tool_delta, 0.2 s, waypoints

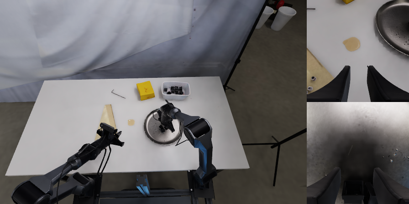R 72 1002 450, -1 100 2, 54 2 -84, 42. L -205 888 357, 37 64 68, 88 -1 -47, 21. Camera 1026, 0 85 53, 100 0 0

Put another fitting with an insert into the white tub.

R487497504501500500501 L513522514493509505501
